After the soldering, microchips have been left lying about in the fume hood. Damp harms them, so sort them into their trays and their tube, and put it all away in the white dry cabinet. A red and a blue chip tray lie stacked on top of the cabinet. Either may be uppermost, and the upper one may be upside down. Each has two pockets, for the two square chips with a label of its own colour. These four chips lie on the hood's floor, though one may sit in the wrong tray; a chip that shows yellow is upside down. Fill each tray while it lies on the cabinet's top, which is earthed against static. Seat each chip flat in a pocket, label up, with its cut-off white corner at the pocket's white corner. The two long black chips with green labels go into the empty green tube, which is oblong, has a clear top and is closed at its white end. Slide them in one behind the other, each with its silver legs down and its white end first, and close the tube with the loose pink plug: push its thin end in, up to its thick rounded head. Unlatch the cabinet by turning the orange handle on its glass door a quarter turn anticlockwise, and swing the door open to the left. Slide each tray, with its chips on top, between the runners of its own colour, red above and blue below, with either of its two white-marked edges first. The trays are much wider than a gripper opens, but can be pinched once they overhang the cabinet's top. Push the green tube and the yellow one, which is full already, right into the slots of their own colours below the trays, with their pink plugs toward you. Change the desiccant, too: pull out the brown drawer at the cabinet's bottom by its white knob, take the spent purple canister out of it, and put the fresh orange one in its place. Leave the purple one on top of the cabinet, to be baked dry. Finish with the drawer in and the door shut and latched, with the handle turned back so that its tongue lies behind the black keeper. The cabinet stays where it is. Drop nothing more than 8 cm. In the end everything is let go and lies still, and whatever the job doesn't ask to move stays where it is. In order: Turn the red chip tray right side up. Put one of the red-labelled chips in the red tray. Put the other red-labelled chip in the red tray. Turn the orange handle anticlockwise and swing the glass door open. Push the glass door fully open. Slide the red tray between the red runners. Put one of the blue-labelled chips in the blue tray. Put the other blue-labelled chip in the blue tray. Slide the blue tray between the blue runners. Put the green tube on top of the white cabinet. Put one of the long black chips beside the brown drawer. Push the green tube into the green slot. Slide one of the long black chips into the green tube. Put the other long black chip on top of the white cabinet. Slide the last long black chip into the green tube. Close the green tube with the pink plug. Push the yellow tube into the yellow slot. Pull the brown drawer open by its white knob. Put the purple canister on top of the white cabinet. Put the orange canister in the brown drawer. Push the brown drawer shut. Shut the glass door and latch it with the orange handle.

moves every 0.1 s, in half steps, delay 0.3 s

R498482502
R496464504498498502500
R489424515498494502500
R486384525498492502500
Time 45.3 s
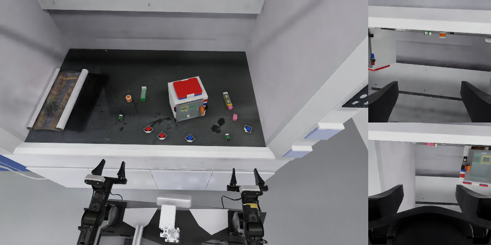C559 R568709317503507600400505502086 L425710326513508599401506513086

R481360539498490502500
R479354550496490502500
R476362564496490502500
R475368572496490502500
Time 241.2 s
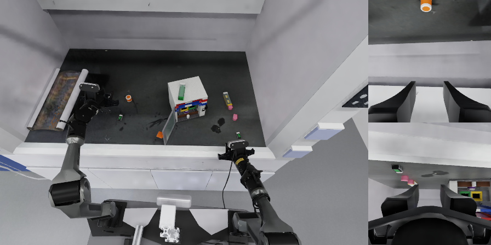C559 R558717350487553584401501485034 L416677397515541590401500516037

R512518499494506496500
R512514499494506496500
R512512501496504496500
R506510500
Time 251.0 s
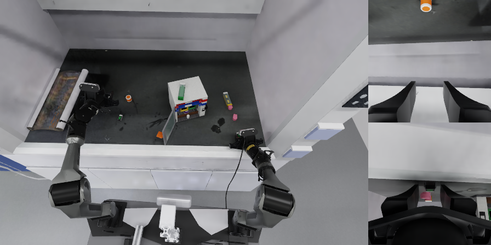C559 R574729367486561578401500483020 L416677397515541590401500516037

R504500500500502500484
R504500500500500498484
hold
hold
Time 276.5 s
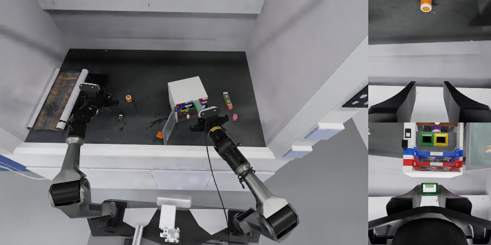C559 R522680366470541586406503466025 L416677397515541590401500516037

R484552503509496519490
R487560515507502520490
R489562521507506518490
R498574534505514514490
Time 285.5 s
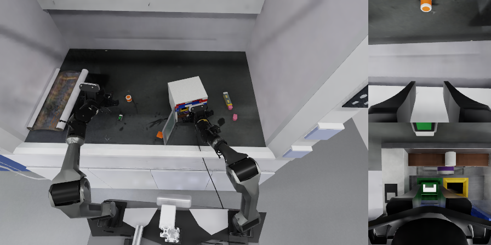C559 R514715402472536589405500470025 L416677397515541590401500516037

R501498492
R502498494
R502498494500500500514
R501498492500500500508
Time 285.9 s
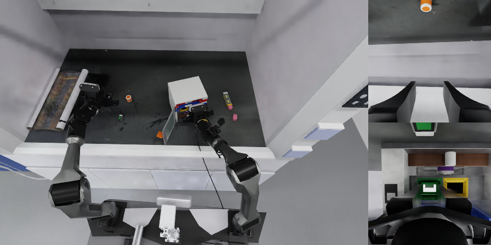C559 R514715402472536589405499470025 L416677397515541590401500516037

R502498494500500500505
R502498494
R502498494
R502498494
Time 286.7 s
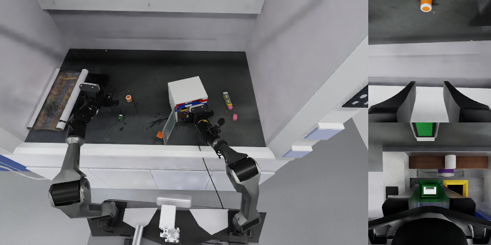C559 R514716401472537589405500470033 L416677397515541590401500516037

R516500439
R517506425498500500500
R517510421
R513514429496500498500
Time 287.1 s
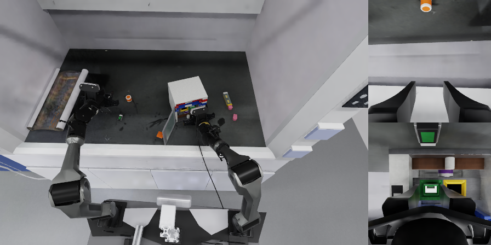C559 R517715395473537589404500471033 L416677397515541590401500516037

R516518435
R516522443494500498500
R517524451494500498500
R511524459494500498500
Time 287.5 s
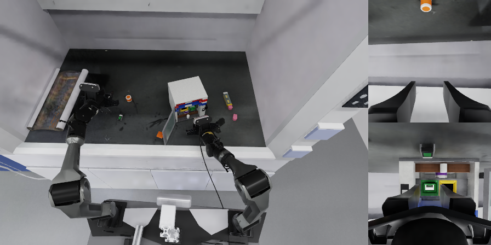C559 R520716383472538588405500470033 L416677397515541590401500516037

R508522465
R504520476
R505520480
R503522484494500498500
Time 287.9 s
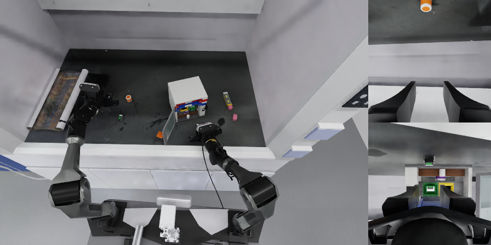C559 R523717375473539588405501470033 L416677397515541590401500516037

R503522484494500498500
R503522484494500498500
R503524484494500498500
R503524486494500498500
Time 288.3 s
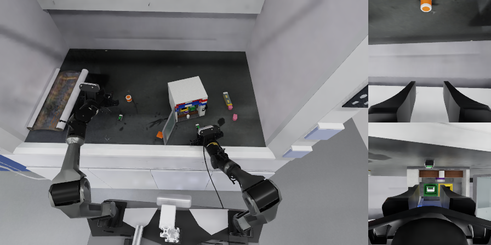C559 R524718372473539588405500470033 L416677397515541590401500516037

R501522490
R498520496
R498518498
R498518500
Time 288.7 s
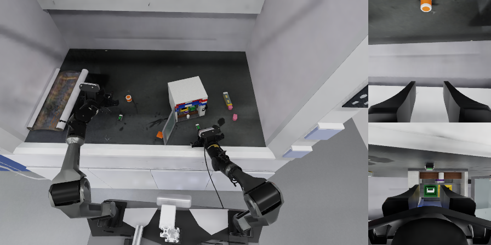C559 R525719370473540587405500470033 L416677397515541590401500516037

R498518500
R498520500
R498518500
R498518500
R498514500
R500510500
R500506500
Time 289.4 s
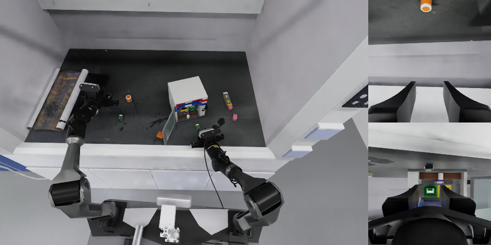C559 R524719369473541587405500470033 L416677397515541590401500516037

hold
hold
hold
hold
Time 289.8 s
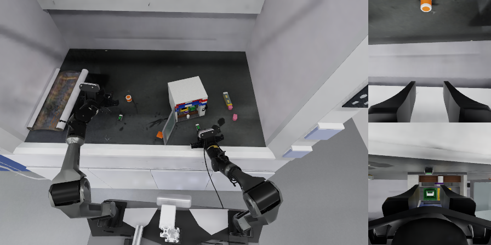C559 R524721369473542587405500470033 L416677397515541590401500516037

R499502510
R497506520
R494508532
R491504543
R492496537
R494496532
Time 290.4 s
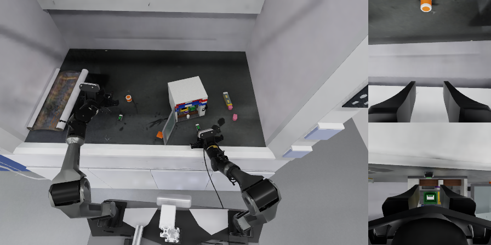C559 R524724371474544586404500471033 L416677397515541590401500516037

R496496528
R496496528
R495492522
R495492520506502502500
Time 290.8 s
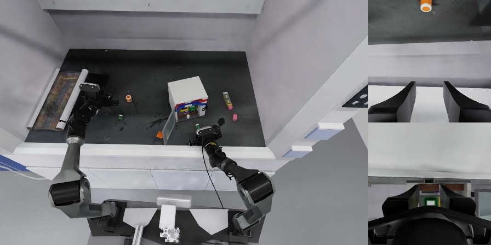C559 R523726375474544586404500471033 L416677397515541590401500516037

R497492518506502502500
R497494518506500502500
R497492514
R497494512
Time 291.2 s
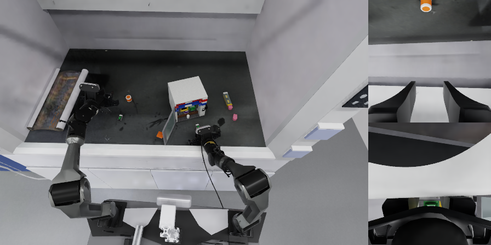C559 R522729377474544586404500471033 L416677397515541590401500516037

R499494510
R499494508
R500492506
R500492504
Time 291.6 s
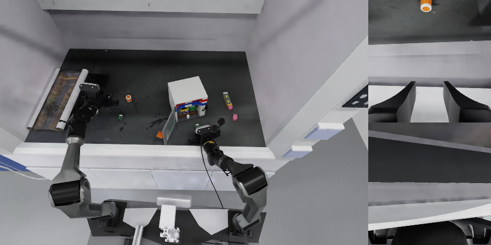C559 R522729379474542587404500471033 L416677397515541590401500516037

R500494504
R500494504
R500494504
R500494504
R500494502
R500494502
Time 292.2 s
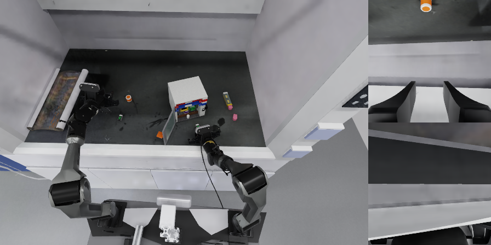C559 R522729379474542587404500471033 L416677397515541590401500516037

R498496500
R498496500
R498496500
R500496500
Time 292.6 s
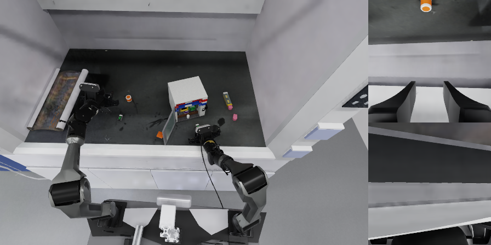C559 R522729379474542587404500471033 L416677397515541590401500516037

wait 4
R500498500500500500467
R500498500500500500467
R500498500500500500483
R500498500500500500483
R500498500500500500483
hold
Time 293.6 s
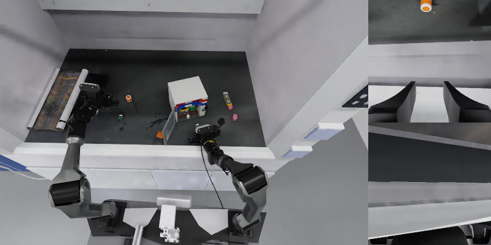C559 R522729379474543587404500471017 L416677397515541590401500516037

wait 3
R500490498
R500482498
R498464504
R499450510500504500490
R494436524
R486430535
R482452535
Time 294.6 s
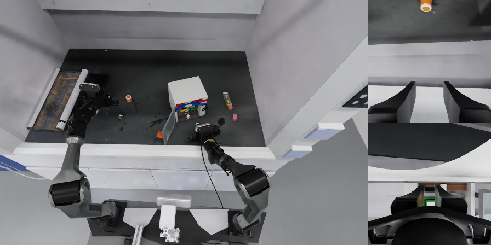C559 R522723380474542587404500471017 L416677397515541590401500516037

R484476529
R486496523
R489510519
R491516517494498498490
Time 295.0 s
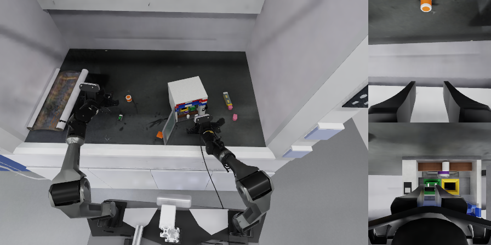C559 R519712386475540588404500472017 L416677397515541590401500516037

R493516513
R495516512
R497516514
R497516516
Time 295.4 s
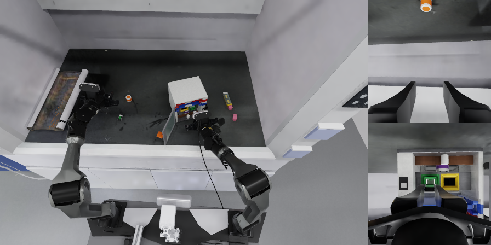C559 R518712389474541588404499472017 L416677397515541590401500516037

R499516512
R501514508
R502514504
R502514502
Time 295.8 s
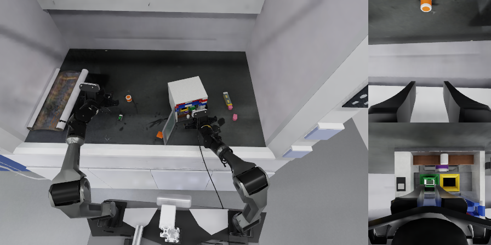C559 R517712391474541587404499472017 L416677397515541590401500516037

R502514502
R500512502
R500510500
R500506500
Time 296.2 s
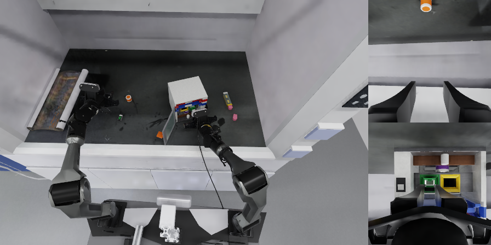C559 R517713391474541587404499472017 L416677397515541590401500516037

hold
hold
hold
hold
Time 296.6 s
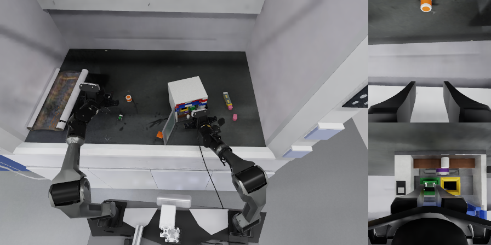C559 R517714392474542587404499472017 L416677397515541590401500516037

R500500504
R500500506
R499500508
R497500508
R496500506
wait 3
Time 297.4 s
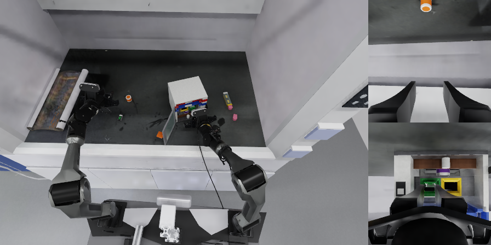C559 R517714393474542587404499472017 L416677397515541590401500516037

hold
R500498502
R498498504
R497498510
R495500514
R497500512
R497500512
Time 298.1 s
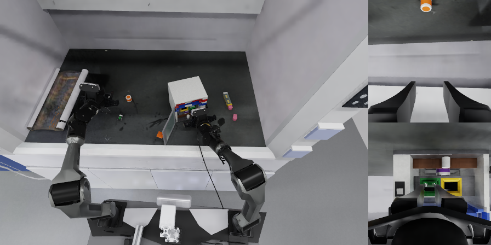C559 R516714394474542587404499471017 L416677397515541590401500516037

R497498512
R497496512
R497496512
R497496514502500500490
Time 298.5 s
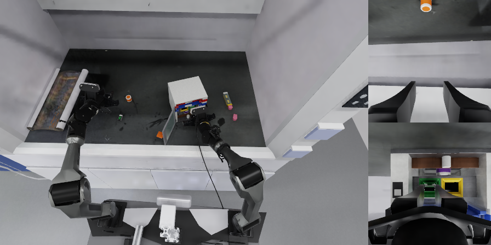C559 R515714396474543587404499471017 L416677397515541590401500516037

R497496514
R497496510
R499496510
R499494508
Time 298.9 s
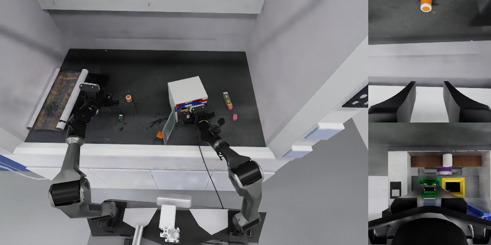C559 R515714399474542587404499472017 L416677397515541590401500516037

R499496508
R498496506
R499496508
R497496508
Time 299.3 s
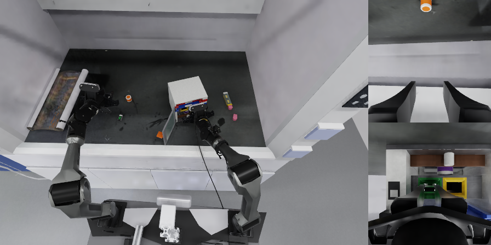C559 R514714400474542587404500471017 L416677397515541590401500516037

R497496508
R500500500
hold
R500500500
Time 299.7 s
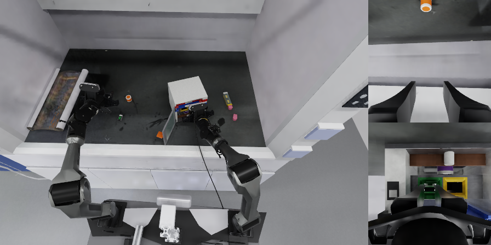C559 R514714401474543587404499471017 L416677397515541590401500516037

R502498498
R502498496
R502498494
R503498492
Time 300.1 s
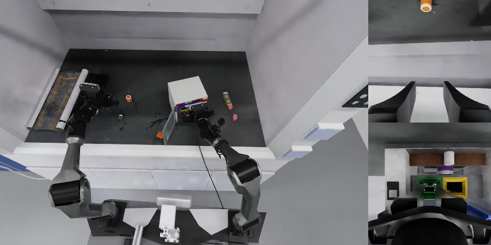C559 R514714401474542587404499471017 L416677397515541590401500516037

R504498494
R504498494
R501498492
R502498494
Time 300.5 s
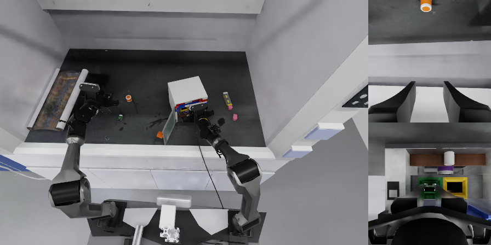C559 R514714401474542587404499471017 L416677397515541590401500516037

R502498494500500500514 L488512503498496502500
R502496494500500500508 L476524504494490502500
R503496488500500500505 L456544507492480507500
R503494484 L438562508491472509500
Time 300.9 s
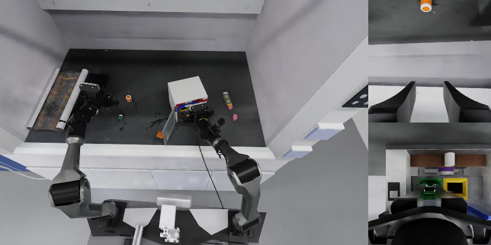C559 R514715401474542587404500471019 L416677397515541590401500516037

R503492484 L438562508493472509500
R506492468 L437562510497472510500
R511492451 L435562510501472514500
R507492459 L450544507503480512500
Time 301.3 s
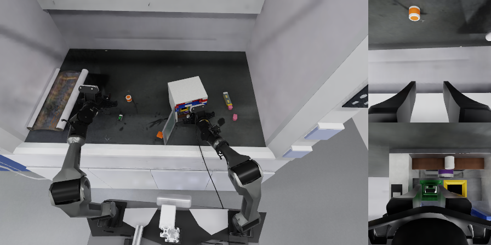C559 R516715398474543586404500472025 L408685398503546589400497505037

R509476455500496502500 L464536508507486512500
R514462447498494504500 L473532512511490513500
R513468455498496504500 L479524511511492511500
R518458471500496504507 L493526511513500509500
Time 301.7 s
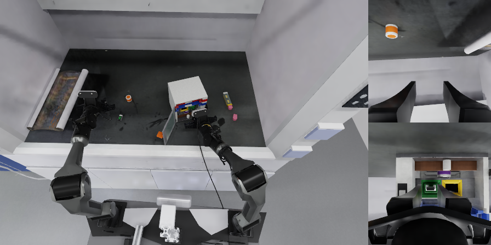C559 R518714391474543586404499471025 L401694398490548587401492493037

R525448484500496502507 L507524510513506507500
R525448488 L511520511513508507500
R530444504504500498500 L525524508512516503500
R533436520508502497500 L541528507512522499500
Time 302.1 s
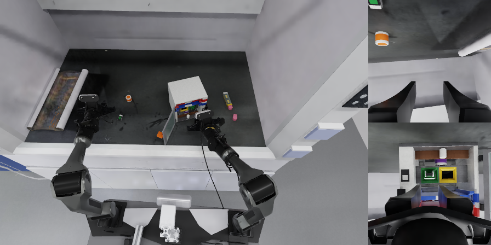C559 R521705384470541586405497469031 L399700399486545588401490489037

R536434530510504495500 L546530505510524495500
R544432531508506493500 L556536498506526494500
R550434529505508492500 L562538492503528490500
R550438527505510492500 L565540488501530488500
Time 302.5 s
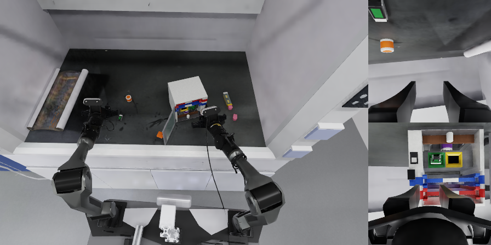C559 R526695385471539588405498470031 L403706400492541591401490496037

R548442523502514498500 L555532490499526490500
R541450517500514502500 L542522491499518492500
R537456516500514504500 L528514492500512496500
R531464514500510502500 L522510493500510496500
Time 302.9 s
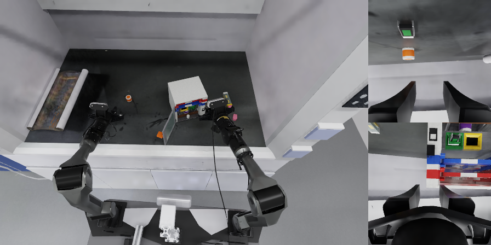C559 R534685389476537590404504473031 L411712399506542591400496508037

R525470512500508504500 L520510493500510496500
R519476511500506502500 L518508493500508496500
R513478509500506504500 L514508495500506498500
R511480509500506504500 L508506495
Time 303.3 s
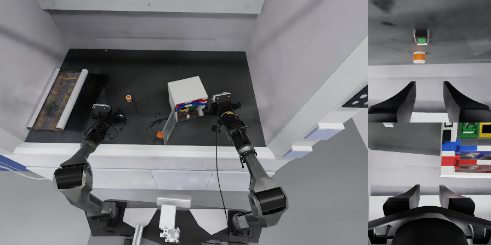C559 R540679391482538591402503480031 L414714398511542590401499513037

R511478509500506504500 L508504497
R513478509500506504500 L508504497
R513478509500506504500 L508504495
R511484509 L506502498
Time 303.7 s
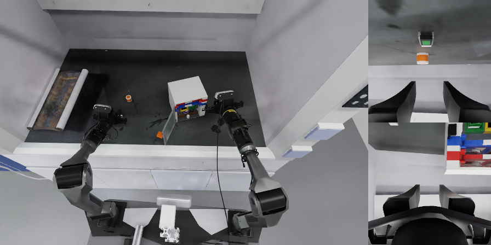C559 R542677391484538591402502482031 L415714398512542590401499514037

R507488510 L504502498
R503492508
R501492508
R501492508
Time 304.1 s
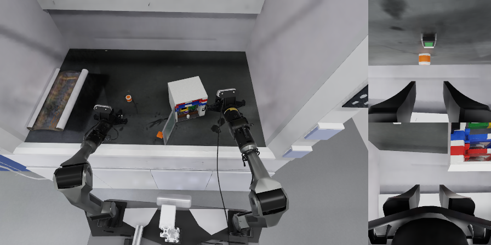C559 R543675391486539591401501485031 L415715397514542590401499515037

R501492508
R501496508
R500502506
R500506506
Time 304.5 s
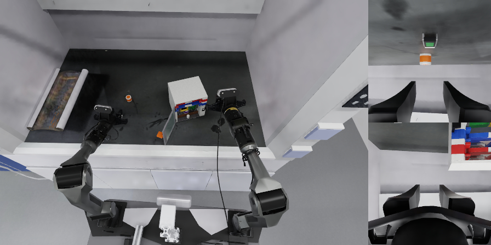C559 R543674391486538592401500485031 L416715397514542590401499515037

R498508504
R498508504
R498504502
hold
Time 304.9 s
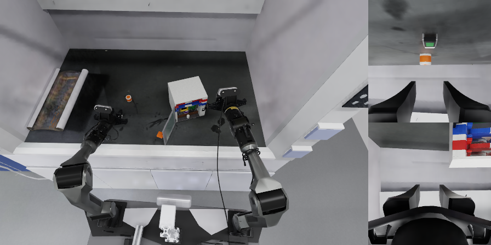C559 R544673392486537592401500485031 L416715397514542590401499515037

hold
hold
L500506500
L502512502
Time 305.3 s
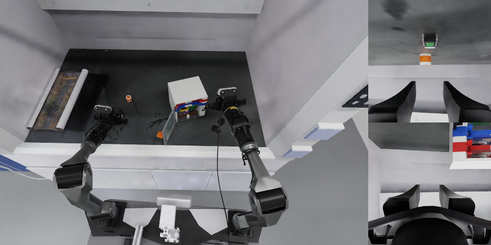C559 R544674392486538592401500485031 L416715397514542590401500515037

L502528502500502500500
L502540502
L502532502
L500528502
L498524504
L498524502
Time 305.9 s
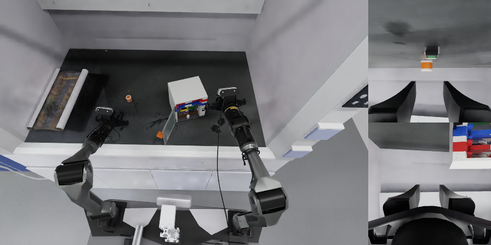C559 R544674392486538592401500485031 L416721397515543589401500516037

L498518502
L500514502
L498510502
L498510502
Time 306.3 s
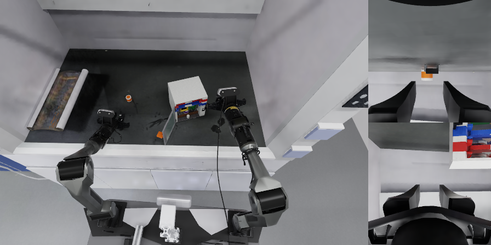C559 R544674392486538592401500485031 L416726397515543589401500517037

L498510502
L498508502
L498506502
hold
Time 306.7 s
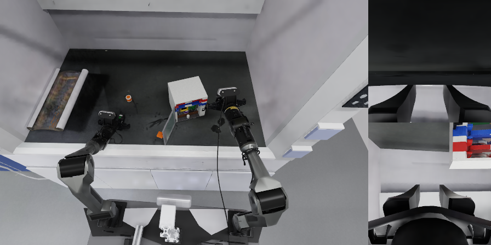C559 R544674392486538592401500485031 L416728397515543589401500517037

L498496502
L500496502
L500496500
L500496500
